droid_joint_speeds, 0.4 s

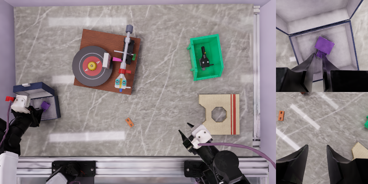R joints 24 47 43 -32 -13 -8, 223 -166 189, 63 53 -57, 64 -77 0, 37. L joints 39 85 42 -19 28 37, 278 450 45, 63 -10 -77, -12 -99 3, 14. Camera 359 1 856, 0 1 -100, 0 -100 -1

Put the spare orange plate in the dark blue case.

[0.00, 0.00, 0.00, 0.00, 0.00, 0.00, 0.56, 0.01, -0.11, 0.17, -0.28, 0.01, 0.00, 0.85]
